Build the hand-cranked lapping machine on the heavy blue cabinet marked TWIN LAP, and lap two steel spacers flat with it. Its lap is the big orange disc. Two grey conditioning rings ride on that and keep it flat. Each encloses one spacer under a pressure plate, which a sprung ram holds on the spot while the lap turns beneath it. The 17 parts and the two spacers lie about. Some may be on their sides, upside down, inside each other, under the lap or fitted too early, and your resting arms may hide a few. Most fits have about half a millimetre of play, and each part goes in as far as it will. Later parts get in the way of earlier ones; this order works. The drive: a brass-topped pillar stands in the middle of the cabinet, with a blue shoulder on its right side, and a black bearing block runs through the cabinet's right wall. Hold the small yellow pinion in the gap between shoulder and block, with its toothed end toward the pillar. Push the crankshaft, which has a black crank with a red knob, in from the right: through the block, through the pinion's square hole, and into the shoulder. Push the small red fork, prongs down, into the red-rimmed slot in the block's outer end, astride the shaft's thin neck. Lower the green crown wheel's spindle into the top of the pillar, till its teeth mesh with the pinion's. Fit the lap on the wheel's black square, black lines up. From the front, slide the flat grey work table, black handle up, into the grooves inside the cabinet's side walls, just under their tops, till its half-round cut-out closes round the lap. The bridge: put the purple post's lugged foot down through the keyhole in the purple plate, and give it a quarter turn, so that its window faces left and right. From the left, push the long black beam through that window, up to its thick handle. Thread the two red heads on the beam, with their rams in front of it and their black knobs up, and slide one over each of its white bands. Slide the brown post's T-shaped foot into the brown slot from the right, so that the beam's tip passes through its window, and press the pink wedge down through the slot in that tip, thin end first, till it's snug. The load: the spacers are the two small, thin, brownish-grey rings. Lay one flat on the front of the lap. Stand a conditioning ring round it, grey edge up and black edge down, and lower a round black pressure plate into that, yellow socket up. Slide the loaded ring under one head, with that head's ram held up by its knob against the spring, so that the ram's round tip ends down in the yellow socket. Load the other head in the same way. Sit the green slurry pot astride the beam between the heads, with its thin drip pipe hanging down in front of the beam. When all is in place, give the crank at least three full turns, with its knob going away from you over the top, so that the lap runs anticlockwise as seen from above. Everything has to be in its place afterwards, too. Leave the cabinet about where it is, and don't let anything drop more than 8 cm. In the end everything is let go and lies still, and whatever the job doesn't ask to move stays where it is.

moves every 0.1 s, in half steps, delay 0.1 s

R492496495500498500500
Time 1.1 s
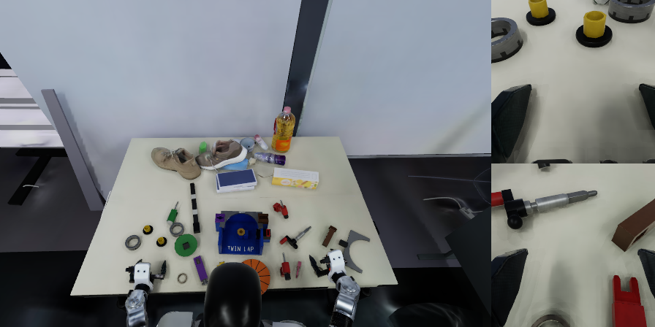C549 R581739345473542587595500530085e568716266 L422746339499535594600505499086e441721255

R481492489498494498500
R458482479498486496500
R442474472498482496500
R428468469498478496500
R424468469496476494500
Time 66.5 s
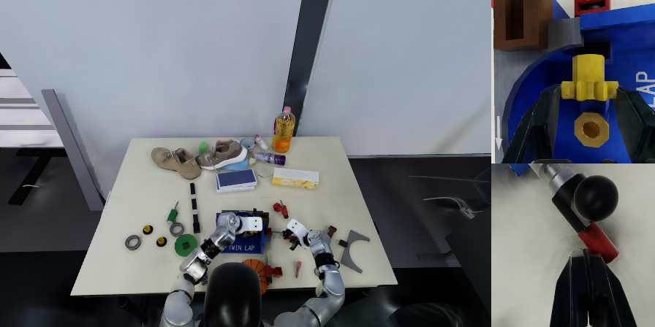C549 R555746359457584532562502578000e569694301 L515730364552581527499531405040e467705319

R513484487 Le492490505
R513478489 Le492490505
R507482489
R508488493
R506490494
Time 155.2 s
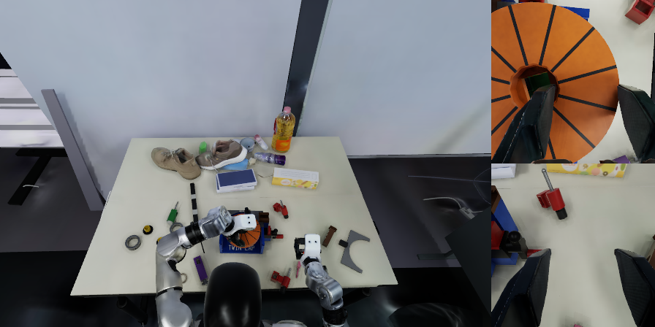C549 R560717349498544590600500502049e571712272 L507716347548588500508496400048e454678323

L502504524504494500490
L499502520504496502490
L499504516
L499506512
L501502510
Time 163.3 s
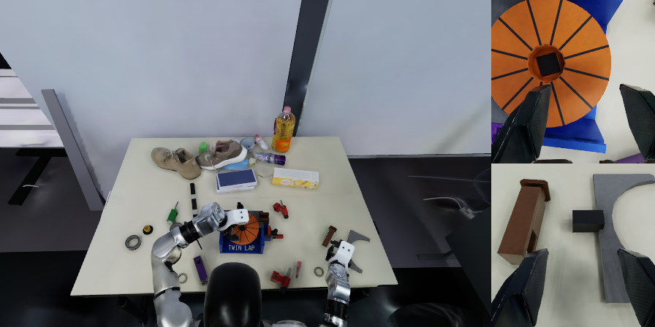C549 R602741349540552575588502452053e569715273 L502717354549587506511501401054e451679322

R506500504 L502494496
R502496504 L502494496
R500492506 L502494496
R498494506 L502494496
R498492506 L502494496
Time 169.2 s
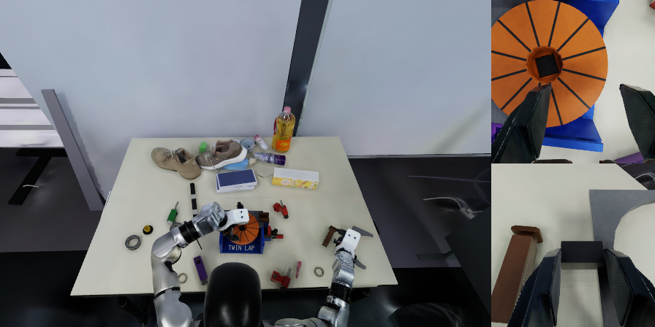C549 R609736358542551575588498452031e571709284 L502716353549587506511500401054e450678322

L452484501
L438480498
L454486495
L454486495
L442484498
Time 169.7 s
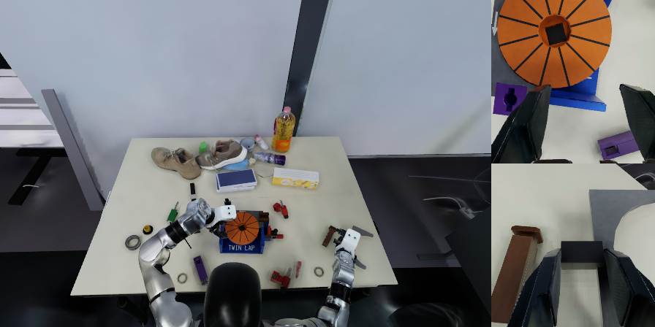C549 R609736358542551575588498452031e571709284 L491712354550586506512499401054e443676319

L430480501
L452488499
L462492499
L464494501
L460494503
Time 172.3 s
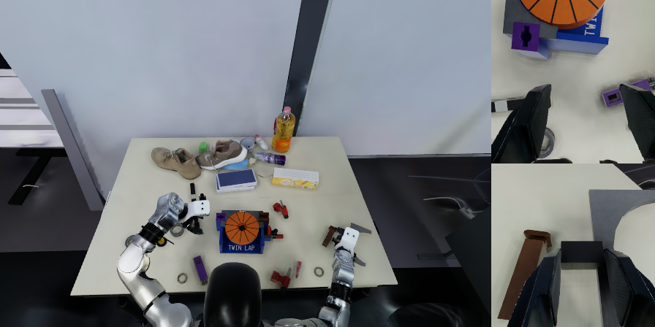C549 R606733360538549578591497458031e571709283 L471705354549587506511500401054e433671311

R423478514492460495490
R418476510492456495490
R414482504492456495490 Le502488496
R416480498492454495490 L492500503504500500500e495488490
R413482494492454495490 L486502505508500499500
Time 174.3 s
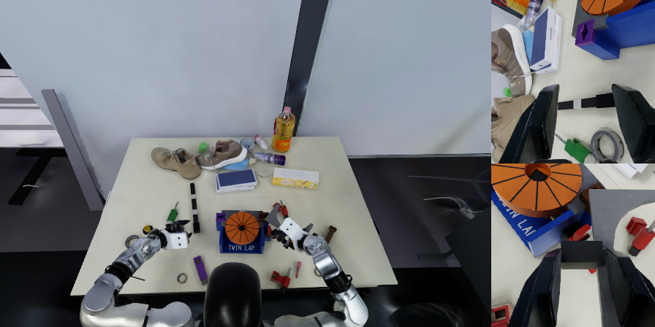C549 R537709351447564555559482579031e578688287 L460709354563545564516573433041e420670285

R430492469489460493490 L524504476543504491500
R454498479494476494490 L517504483530504494500
R456500475494476494490 L519506479528504494500
R448496470492472495490 L521506478532504494500
R454492477494476496490 L519510481524504496500
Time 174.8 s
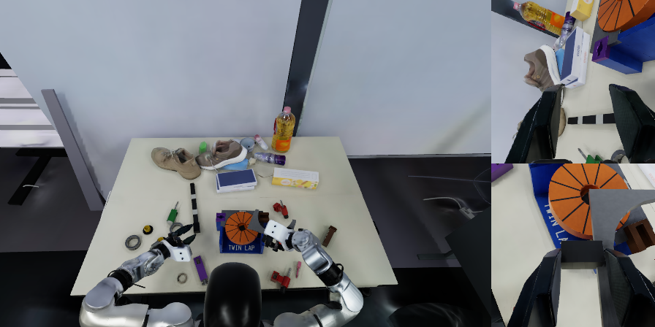C549 R524706344438569537535483592031e575685294 L464708351565521573520588456037e420671285

R456498473494476496490 L525508478526504496493
R449496466494472494490 L528506476530504494493
R454492471496476496490 L528510474526504494500
R458494471494478496490 L538506469530504494500
R458498467492478497490 L549506462536502493500
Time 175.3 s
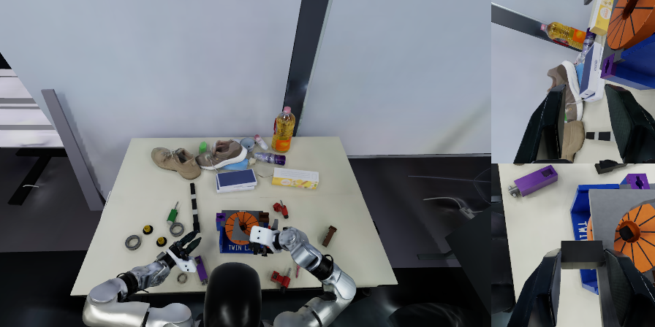C549 R513704337435573521514484598031e571682300 L469709348567502574524594476031e419676288

R458496471494480498490 L569506453539504491500
R472498480494488498490 L565504455538502493500
R483500489496494500490 L557500460530502496500e505564512
R490498495 L546500465524502498500e504558504
R494500498 L542490473522502496500
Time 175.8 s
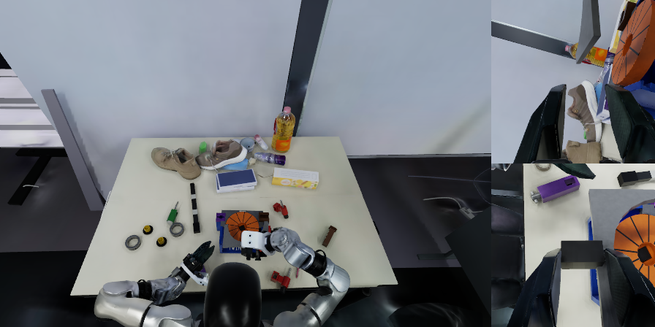C549 R507703332435575512502486599031e568681304 L481712340567482572528596497031e420687293

L540486477520504497500
R496498502 L532494478514504497500
R496498502 L525498478510504497500
R496498502 L519498481506504498500
R496498504 L517498481504502498500
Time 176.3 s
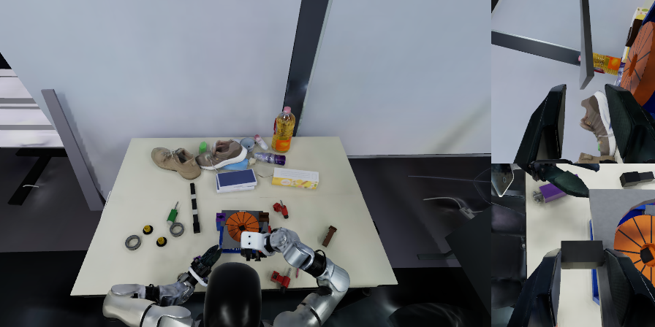C549 R507704332435575511501486599031e568681304 L487711338567473569529595508031e422695294

R496498504 L519498481504502496500
R498498504 L523498478504504496500
L521498480506504498500
L515498483
R498498504 L511498485
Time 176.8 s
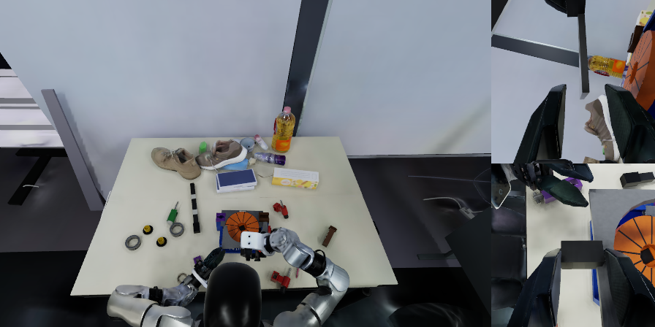C549 R506704332435575511501487599031e568681304 L490711336567470568530595513031e423699294

R498498504 L507498487
L507498487
L507498487
L507498487
L507498487
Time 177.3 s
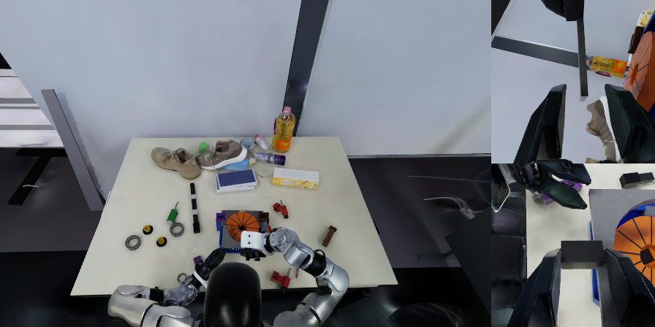C549 R506704332434575511502487599031e568681304 L490711336567470568529595514031e423699294

L507498487
L505498490
L504498494
hold
hold
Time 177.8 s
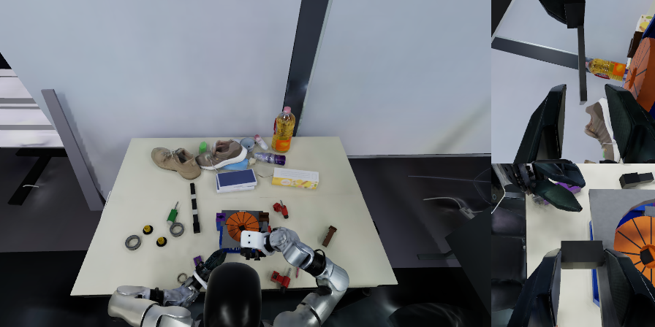C549 R506703332434574511502487599031e568681304 L491711334568469567530594513031e424699294

hold
L504496504498502498500
L511492509498504498500
L517486519498506498500
L520486525496504498500
L518488525
L514492521
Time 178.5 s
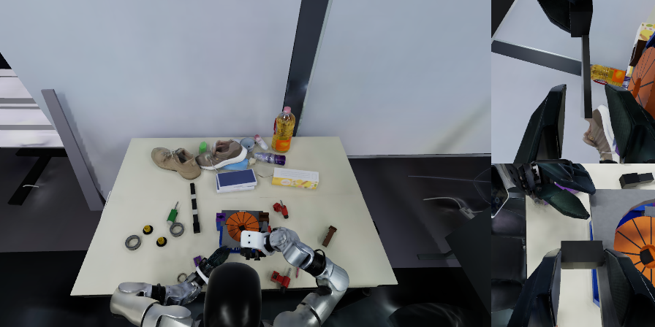C549 R506703332434574511502487599031e568681304 L494709336570469565532594511031e424699296

L511492519500500500500
L509492519
L509492519
L507494514
L505494514
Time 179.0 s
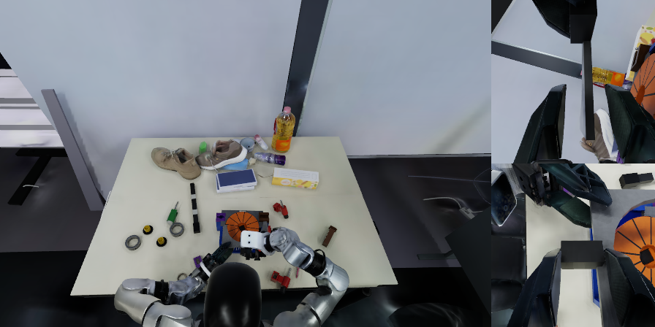C549 R506703332434574511502487599031e568681304 L497707339570470564532594509031e426700299

L505494516
L503494514
L501496510
L499496508500498500470
L499496508500498500470
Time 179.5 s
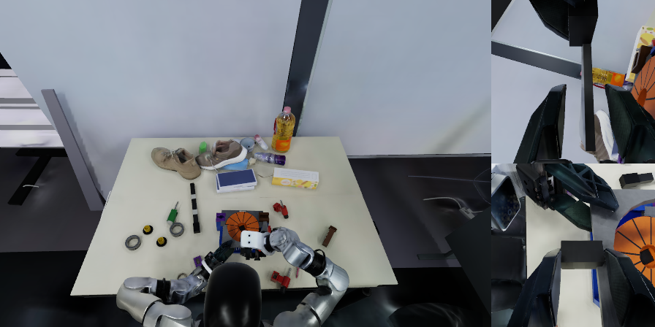C549 R506703332434574511502487599031e568681304 L499707340570470564532594509024e427701300

L499496508502498498484
L498498506
L498498506
L496498506
L496498506
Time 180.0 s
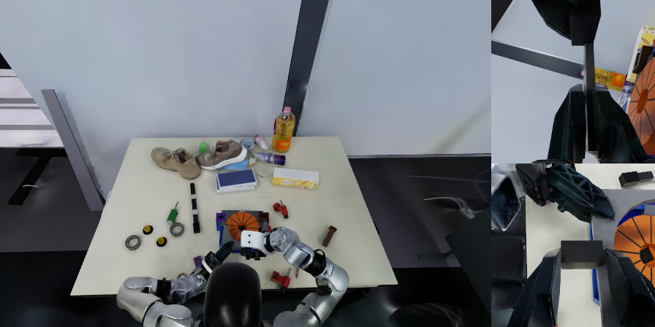C549 R506704332434575511502488599031e568681304 L499707341570469564533594509006e427701300

L498498506
L498498506
L498498506
L498498506
L498498506
L498498506
L498500504
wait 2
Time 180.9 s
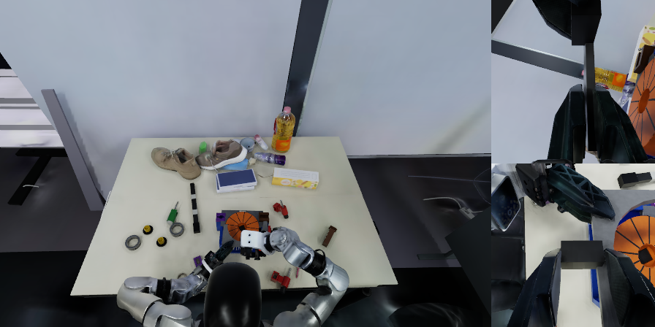C549 R506703333434574511502487599031e568681304 L499707341570469564533594509006e427701300

hold
R500500498500500500520
R500500498500500500520
R502500500500500500517
R502502502 L502494498
R504502502 L502494498
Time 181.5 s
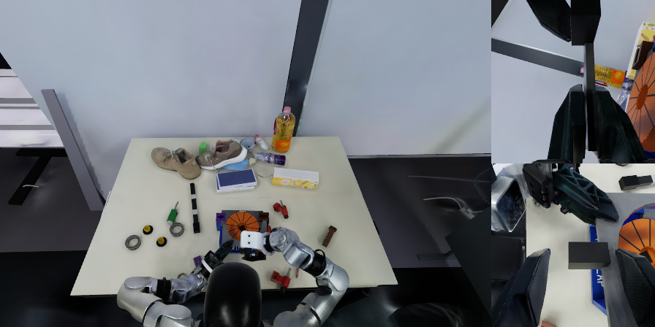C549 R506703332434574511501486599050e568681304 L498707342569470566532594509006e427701300

R504504504 L502496498
R504504504 L502496496
R504504504 L502496496
R504504502 L502496498
R504504502 L502496498
R504504502 L502496496
R510498501 L502498496
R514492501 L502496496
R528474498 L502496496
R536460495 L502496496
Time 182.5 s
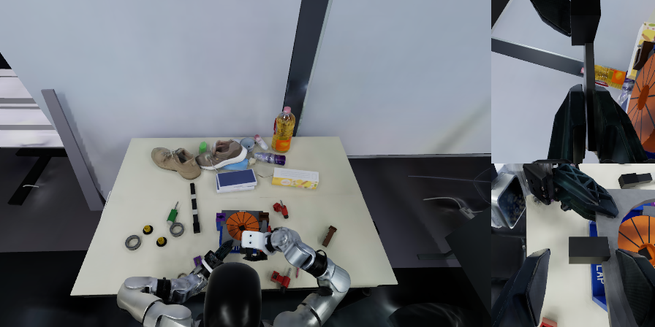C549 R507702332434574511501487599050e569680303 L498707342569470566532594509006e427701300

R536458495 L502498496
R528464494 L502498496
R516478499 L502498498
R508490501
R502498504
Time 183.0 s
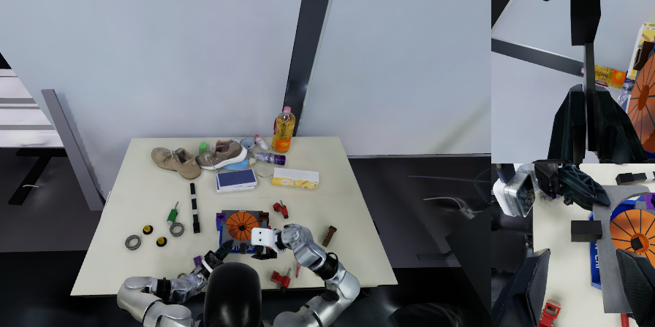C549 R513695330434574510501488599050e572676299 L498707342569470566532594509006e427701300

R502500504
R502500504
R502500504
R502500504
R502500504
R502500504
R502500504
R502500504
R502500504
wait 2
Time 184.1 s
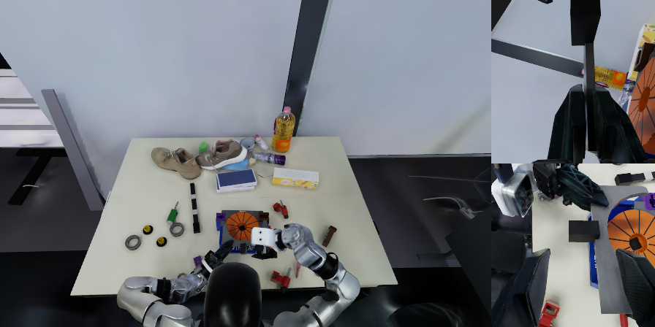C549 R513695331434574510501487599050e572676299 L498707341569469565533594509006e427701300

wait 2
R507494510500504500500
R511488517500508502500
R523476536502518504500
R530470548503526508500
R540466561505536510500 L499496488498500504496
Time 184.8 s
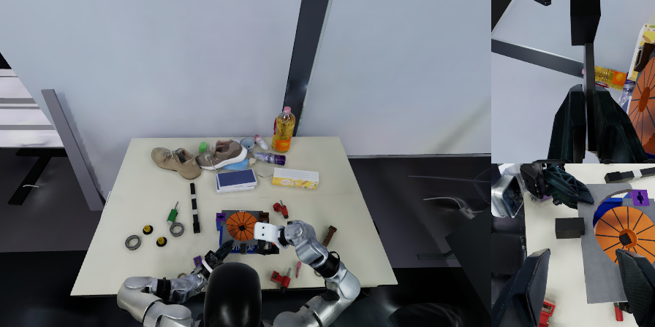C549 R516692335433573516508486599050e572675299 L498707341569469565533594509006e427701300

R547468563505540512500 L498494478497500508496
R533478544505528508500 L499494480496500506496
R535484538505530508500 L496498466495498512496
R539490537507534510500 L494502450491498521496
R549498537507542512500 L491510434488496531496
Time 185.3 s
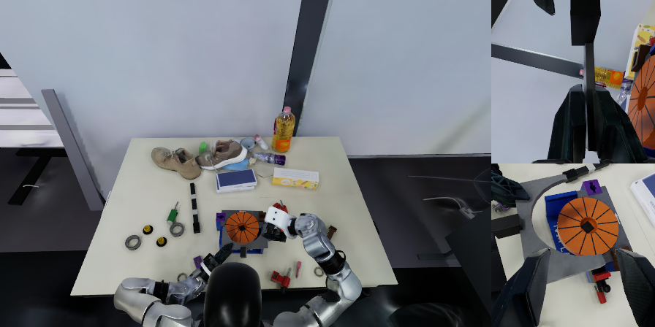C549 R524688346435568534533485593050e572675298 L498706337571475566526596508006e426700297

R548504529507544514500 L493520430486496535496
R546508521507542514500 L492544442490494531496
R543510517509542513500 L495534462506498526496
R543510517509542513500 L501540490514502521496
R543510515509540513500 L498576498499500514496
